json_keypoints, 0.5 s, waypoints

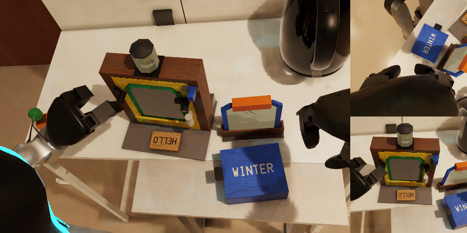R 252 -267 188, -25 25 -93, 75 67 -2, 26, tips -30 66 127, -26 99 122, -56 44 54. L 313 108 147, 75 -47 -47, 0 -71 71, 27, tips 7 67 131, 3 101 133, 43 41 59. Camera 22 -196 708, 44 27 -86, 21 -96 -20
{"right": {"points": [282.3, -297.5, 300.2, 234.9, -282.8, 188.5, 269.3, -252.1, 187.5], "thumb": [-30.0, 65.8, 126.8], "index": [-26.5, 99.3, 121.7], "middle": [-56.0, 44.4, 54.1]}, "left": {"points": [222.3, 163.9, 203.2, 312.5, 91.3, 163.8, 312.5, 124.7, 130.5], "thumb": [6.9, 67.3, 130.9], "index": [3.1, 100.6, 133.4], "middle": [43.0, 41.0, 58.7]}}

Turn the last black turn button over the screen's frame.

{"right": {"points": [282.6, -296.5, 300.4, 232.3, -284.5, 188.8, 272.2, -248.7, 187.6], "thumb": [-30.0, 66.5, 126.7], "index": [-26.3, 98.8, 121.6], "middle": [-56.0, 44.4, 53.8]}, "left": {"points": [243.1, 153.5, 194.3, 333.3, 78.4, 157.5, 333.3, 116.8, 119.1], "thumb": [6.9, 67.6, 130.8], "index": [2.9, 99.8, 133.2]}}
